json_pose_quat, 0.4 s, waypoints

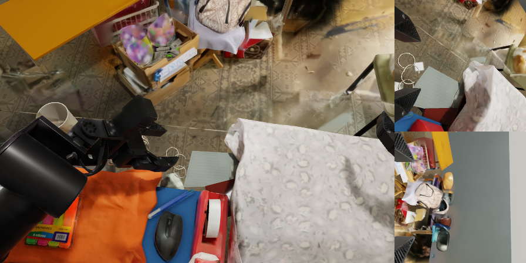R 482 -336 250, 93 26 -26, 27 -96 1, 103. L 412 133 91, 32 -54 -78, -87 -50 -1, 72. Camera 169 40 750, 40 4 -91, 9 -100 0
{"right": {"position": [0.482, -0.336, 0.250], "rotation": [0.082, -0.784, -0.111, -0.605], "gripper": 0.103}, "left": {"position": [0.412, 0.133, 0.091], "rotation": [0.161, 0.815, -0.475, 0.291], "gripper": 0.072}}

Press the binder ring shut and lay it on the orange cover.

{"left": {"position": [0.405, 0.108, 0.036], "rotation": [0.170, 0.814, -0.476, 0.285], "gripper": 0.073}}
